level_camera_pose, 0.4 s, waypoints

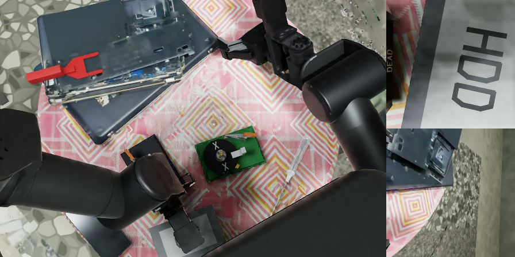R 96 760 394, -48 59 65, 81 1 59, 107. L -60 908 39, 0 100 0, -86 0 -52, 95. Camera 910, 0 98 21, 100 0 0
R524690348452559565581501559107 L485727260500600500414500448095

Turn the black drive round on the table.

L482727260500600500404500472084
